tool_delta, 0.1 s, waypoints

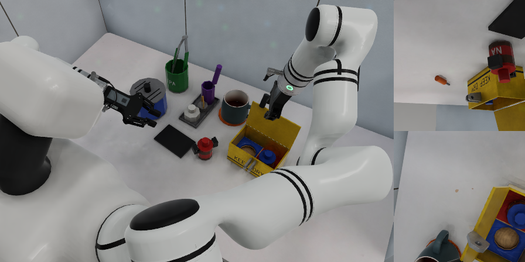R 176 597 503, -8 94 32, -23 30 -93, 33. L -110 636 503, 88 41 -24, 27 0 96, 27. Camera 835, 0 81 59, 100 0 0

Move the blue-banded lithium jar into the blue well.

R505524510493507477499 L500500500500500500499
